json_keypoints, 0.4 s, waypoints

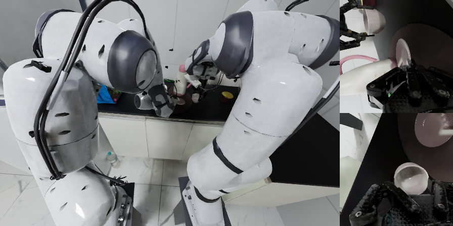R 546 -314 90, -1 0 -100, 94 34 -1, 66. L 542 -156 50, 51 -71 -48, -28 40 -88, 4. Camera -114 8 611, 69 -14 -71, -13 -99 7
{"right": {"points": [546.8, -313.7, 210.5, 505.5, -328.4, 90.8, 586.0, -299.5, 90.1]}, "left": {"points": [480.7, -71.3, 108.3, 538.7, -151.8, 39.8, 545.4, -161.2, 60.6]}}

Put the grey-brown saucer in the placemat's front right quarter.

{"right": {"points": [546.5, -313.7, 210.6, 524.3, -321.6, 90.8, 566.7, -306.3, 90.5]}, "left": {"points": [482.7, -79.9, 93.5, 540.6, -161.5, 26.6, 546.2, -169.4, 44.1]}}
